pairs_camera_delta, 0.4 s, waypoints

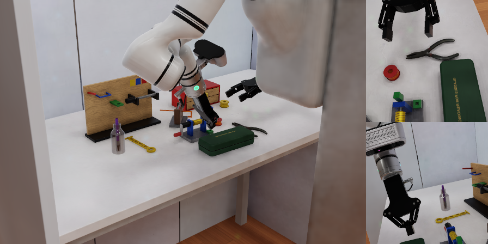R 159 -80 1395, -82 48 -30, -44 -22 87, 66. L 77 8 1279, 31 64 71, 56 48 -68, 0. Camera 578, 0 -92 -39

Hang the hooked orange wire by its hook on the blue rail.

R: position x=+4 y=-2 z=+27 rotation rx=+0.8 ry=+8.4 rz=-3.9 grip=-23 | L: position x=-8 y=-32 z=+9 rotation rx=+0.2 ry=+2.1 rz=+4.6 grip=+18
